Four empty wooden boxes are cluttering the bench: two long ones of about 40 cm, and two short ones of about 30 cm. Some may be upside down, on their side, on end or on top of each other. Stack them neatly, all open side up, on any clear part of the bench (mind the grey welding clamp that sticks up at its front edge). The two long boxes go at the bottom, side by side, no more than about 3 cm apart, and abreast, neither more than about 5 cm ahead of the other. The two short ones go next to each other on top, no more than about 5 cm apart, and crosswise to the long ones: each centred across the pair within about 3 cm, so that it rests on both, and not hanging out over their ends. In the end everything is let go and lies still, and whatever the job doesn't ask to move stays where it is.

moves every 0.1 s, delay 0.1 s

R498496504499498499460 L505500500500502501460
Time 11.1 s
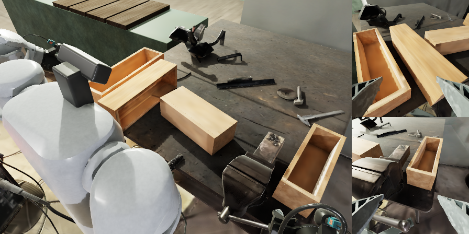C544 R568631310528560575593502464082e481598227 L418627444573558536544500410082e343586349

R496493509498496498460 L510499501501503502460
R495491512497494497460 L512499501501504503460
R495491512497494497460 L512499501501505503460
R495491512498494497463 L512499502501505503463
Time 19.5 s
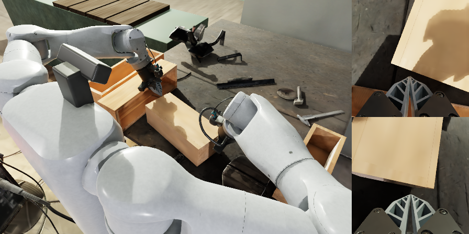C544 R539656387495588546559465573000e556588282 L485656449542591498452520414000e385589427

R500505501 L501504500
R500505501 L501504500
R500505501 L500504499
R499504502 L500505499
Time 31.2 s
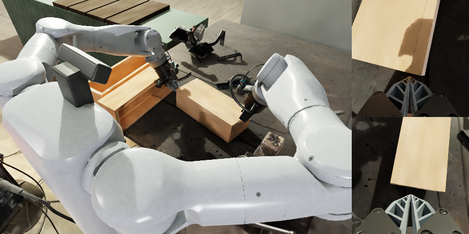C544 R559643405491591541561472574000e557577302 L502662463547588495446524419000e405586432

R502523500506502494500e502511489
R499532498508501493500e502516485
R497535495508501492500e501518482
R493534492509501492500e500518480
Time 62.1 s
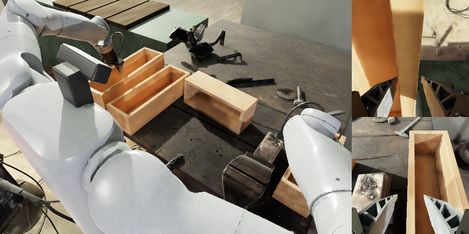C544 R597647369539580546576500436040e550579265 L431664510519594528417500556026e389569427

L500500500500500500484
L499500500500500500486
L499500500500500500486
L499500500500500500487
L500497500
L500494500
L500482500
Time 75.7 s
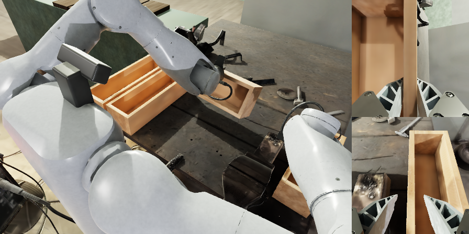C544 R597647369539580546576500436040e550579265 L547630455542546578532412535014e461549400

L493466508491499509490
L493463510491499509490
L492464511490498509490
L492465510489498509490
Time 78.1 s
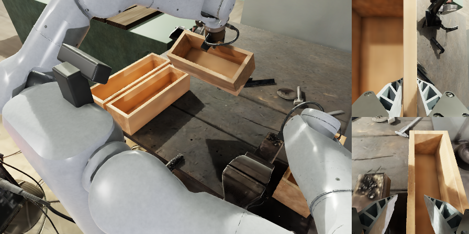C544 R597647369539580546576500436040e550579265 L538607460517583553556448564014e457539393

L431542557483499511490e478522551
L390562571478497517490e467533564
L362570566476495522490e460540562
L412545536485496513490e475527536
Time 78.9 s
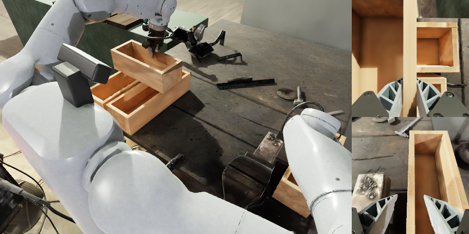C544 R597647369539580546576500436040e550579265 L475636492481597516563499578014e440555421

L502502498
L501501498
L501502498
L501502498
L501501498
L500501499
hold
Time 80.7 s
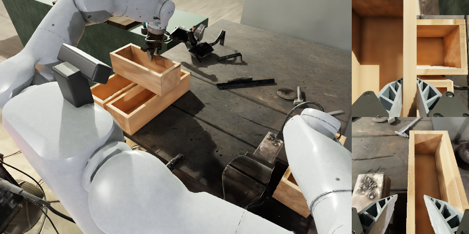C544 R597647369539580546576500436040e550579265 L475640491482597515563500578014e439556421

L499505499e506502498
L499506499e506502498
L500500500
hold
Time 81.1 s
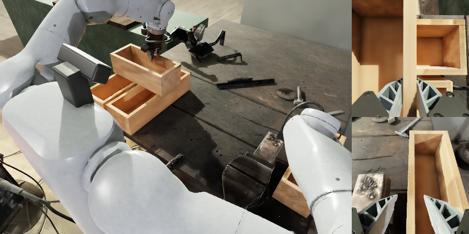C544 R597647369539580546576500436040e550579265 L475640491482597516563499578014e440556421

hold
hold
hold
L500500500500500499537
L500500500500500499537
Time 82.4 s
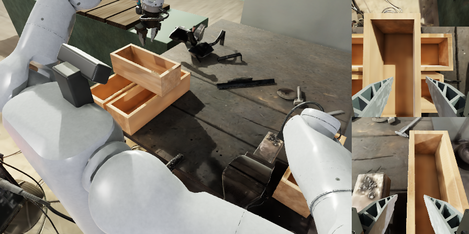C544 R597647369539580546576500436040e550579265 L470616488482597515563500578050e435543415

L455467499
L456468497
L456469496
L456469497
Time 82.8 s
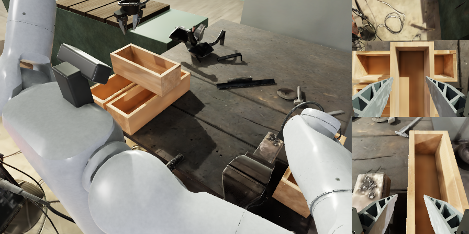C544 R597647369539580546576500436040e550579265 L450602487481597515563500578050e422532409

L457469497
L457469497e481486484
L457469497e485487483
L455468498
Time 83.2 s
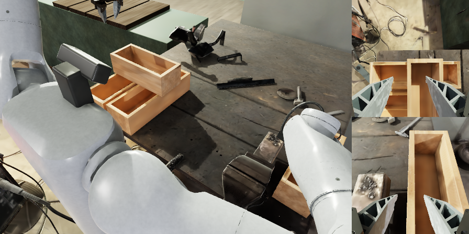C544 R597647369539580546576500436040e550579265 L435591486482597515563500577050e413528405

L457468498
L457469498
L475482499e493496493
L492494500e500497496
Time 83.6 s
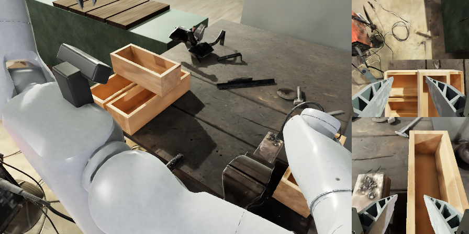C544 R597647369539580546576500436040e550579265 L417579485482597515563499578050e407525401

hold
hold
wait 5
R506510506e504498509
R517531518e513496530
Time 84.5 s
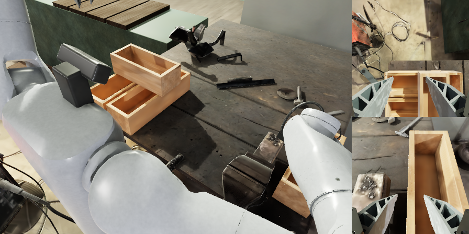C544 R597647369539580547576501435040e551579267 L417579485482597515563499578050e407524400

R522550526e517498547
R516547522e514501544
R506526511e507502524
R501508503
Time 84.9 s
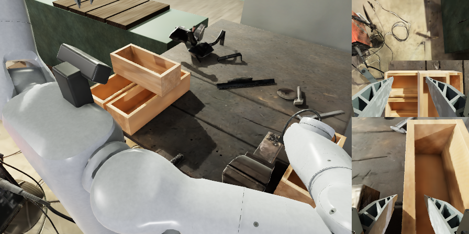C544 R604661377539580547576501435040e555579279 L417579485482597515563499578050e407524400

hold
hold
hold
R499501500500500500460
R499500500500500500460
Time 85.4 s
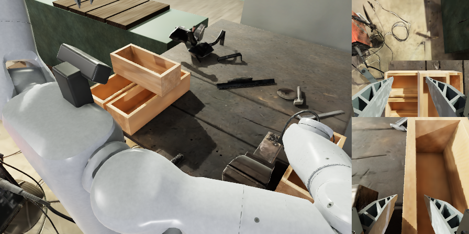C544 R604662378539580546576500436033e556579280 L417579485482597515563499578050e407524400

R500500501500500500475
R500500500500500500487
R500500500500500500487
R500500500500500500487
R500497500
R500494500500499499490
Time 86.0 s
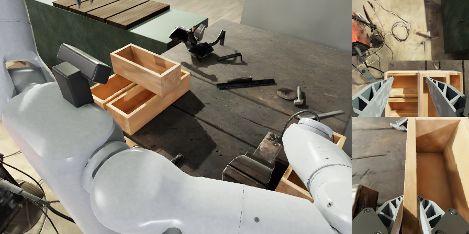C544 R604662378538580546577500436014e555579280 L417579485482597515563499578050e407524400

R503483498
R508472496
R505464501501495499490
R498463505502488499490
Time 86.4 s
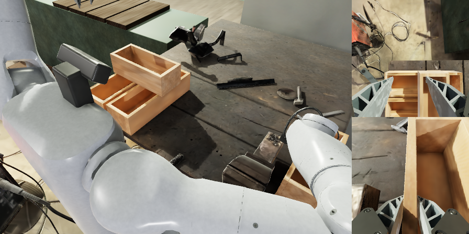C544 R604655376536581546579499439014e555577277 L417579485482597515563499578050e407524400

R495468506502487499490
R496473504502488499490
R496476505501488499490
R497477504501488499490
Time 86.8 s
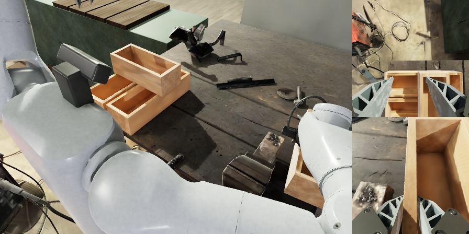C544 R601647378527581552589500454014e554576274 L417579485482597515563499578050e407524400

R496477505502488499490
R496477504502488499490
R496478503501488499490
R496479503501488499490
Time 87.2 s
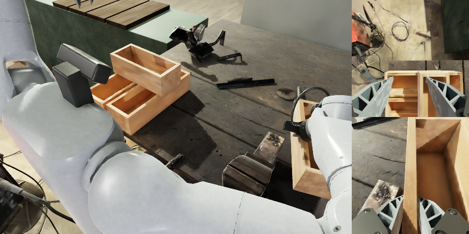C544 R597640379517580557596500471014e553574273 L417579485482597515563499578050e407524400

R499486503501493499490
R502492503
R502497501
R501497501
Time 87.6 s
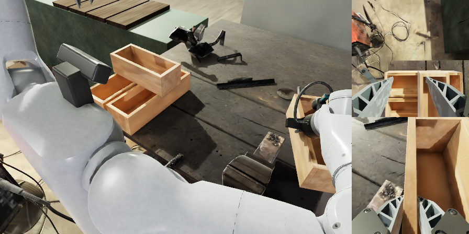C544 R596636380512580559598500479014e553573273 L417579485482597515563499578050e407524400

R501497501
R501497501
R501498501
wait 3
R499498504e501498503
R495493513500497499490e502495509
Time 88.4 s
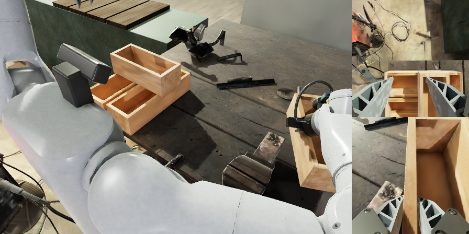C544 R597635380512580559598500480014e553572275 L417579485482597515563499578050e407524400

R489485526500494497490e504491518
R480478540500492496490e505488528
R469473553500489496490e505484537
R458471563500487495490e503482546
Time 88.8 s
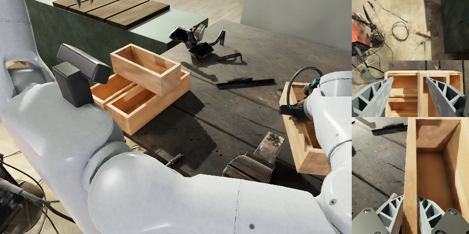C544 R592629391511579560599496488014e554569282 L417579485482597515563499578050e407524400

R444469570500485495490e500481553
R429470574500482495490e496481558
R414472575500480496490e490483563
R398476572500479497490e484484565
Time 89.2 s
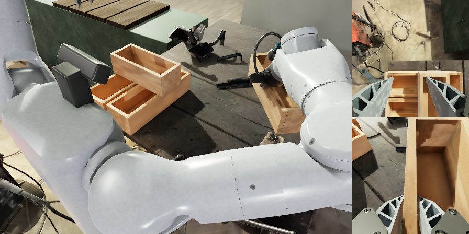C544 R569616419503579562599489509014e553562302 L417579485482597515563499578050e407524400

R384480566500478499490e478487566
R375485556499478499490e471490565
R367490545499477500490e466493563
R362495532498477502490e461496559
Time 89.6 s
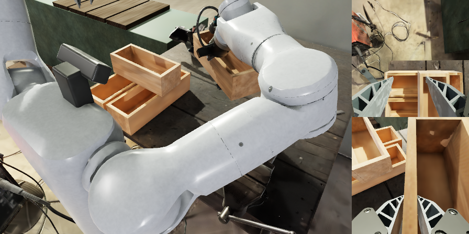C544 R524608443486579560592488537014e545557327 L417579485482597515563499578050e407524400

R364499518497478503490e458500553
R368501506497479503490e457502547
R377503495497481503490e457504540
R390505487496483503490e459505533
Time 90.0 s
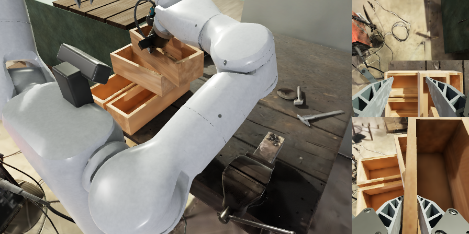C544 R472607450467579551578493562014e529556347 L417579485482597515563499578050e407524400

R406505483496485503490e463506526
R424504482497488503490e470506520
R444504484497491503490e478505513
R468503490498495502490e486503508
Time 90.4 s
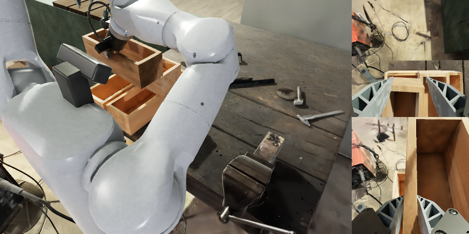C544 R438608444455580540565498576014e516558356 L417579485482597515563499578050e407524400

R487501496e494502503
R497499500
hold
hold
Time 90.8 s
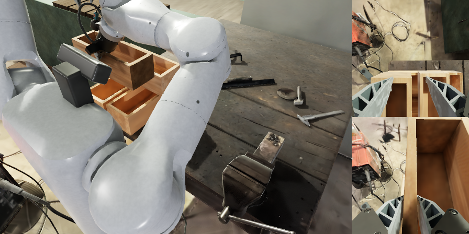C544 R432609442453580538562500578014e513560358 L417579485482597515563499578050e407524400

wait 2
R504528506e502514504
R509582512e505539511
R510602507e504547512
R503564496496500499490e502529507
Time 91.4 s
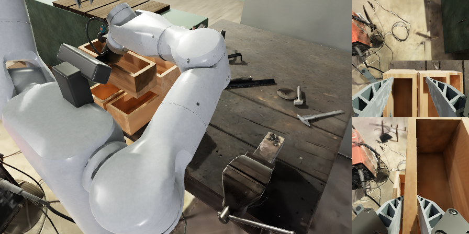C544 R435626446453579539563498578014e514565360 L417579485482597515563499578050e407524400

R497517496
hold
hold
hold
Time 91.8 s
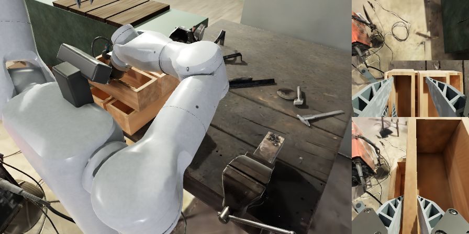C544 R435636445454580537563500578014e514572362 L417579485482597515563499578050e407524400

R501500501
R501501502501500501490
R501502502
R502504501
R502505501
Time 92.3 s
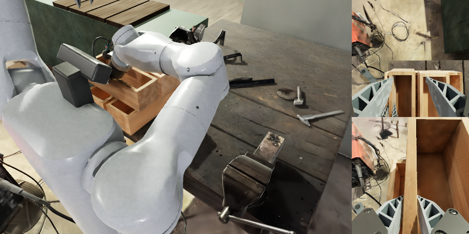C544 R435636446453579538563500578014e514572362 L417579485482597515563499578050e407524400

R502505500
R501505499
R500505499
R501505499
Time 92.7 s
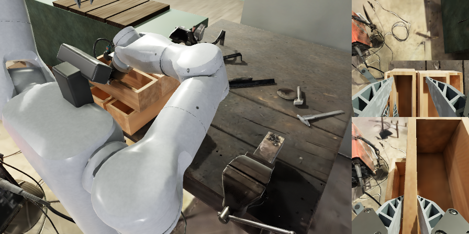C544 R435638446453579538563500578014e514573362 L417579485482597515563499578050e407524400

R501505500
R501506499e498497500
R501507499e498498500
R501507498
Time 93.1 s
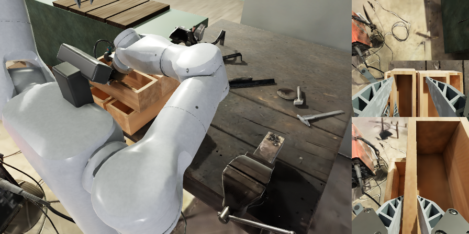C544 R435639446452579539563500578014e514573362 L417579485482597515563499578050e407524400

R500500500500500500490
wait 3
R500500500500500500537
R500500500500500500537
R509483492499500499529
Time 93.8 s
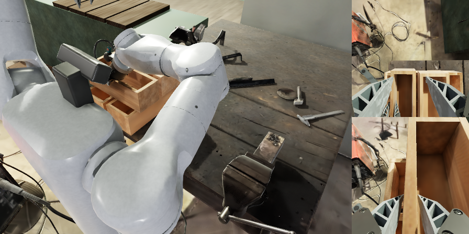C544 R435638447452579539563500578031e515572361 L417579485482597515563499578050e407524400

R519466485499500499509
R525455484
R526456483500500499500
R515459478e514465478
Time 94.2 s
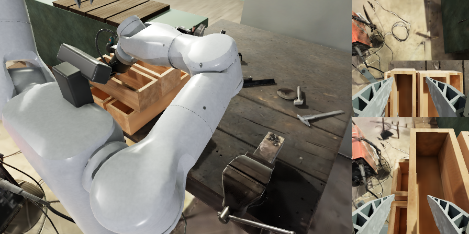C544 R441626441453580538562500578049e520564356 L417579485482597515563499578050e407524400

R505461474e509464477
R501465471
R501465471
R499464471
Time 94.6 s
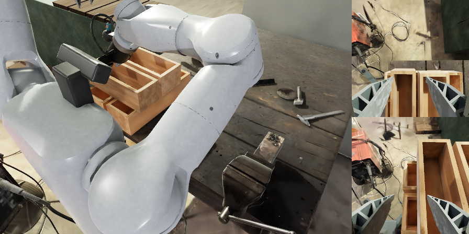C544 R443609429453580537562500578049e525551347 L417579485482597515563499578050e407524400

R499464471e499464472
R500479483e496472480
R505493496
R503502500
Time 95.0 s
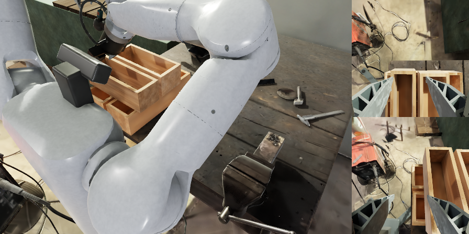C544 R442600421453579538562500578049e526543340 L417579485482597515563499578050e407524400

R501502499
R501502499
R501502499
hold
hold
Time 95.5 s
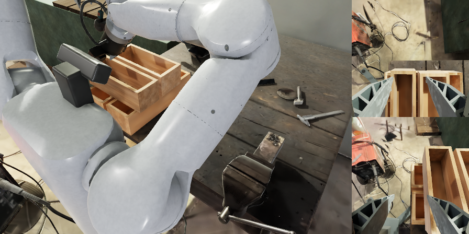C544 R442600421453580538562500578049e526543340 L417579485482597515563499578050e407524400

hold
hold
hold
hold
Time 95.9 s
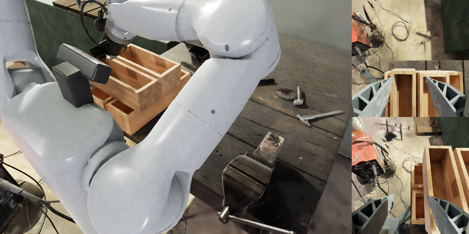C544 R442600421453580538562500578049e526543340 L417579485482597515563499578050e407524400

hold
hold
hold
hold
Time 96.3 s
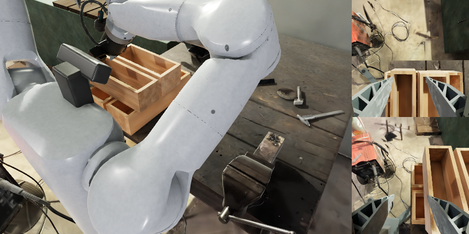C544 R442600421453580538562500578049e526543340 L417579485482597515563499578050e407524400

hold
hold
hold
hold
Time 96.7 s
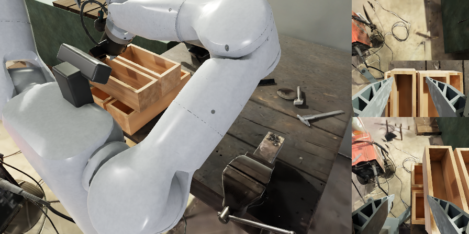C544 R442600421453580538562500578049e526543340 L417579485482597515563499578050e407524400

done
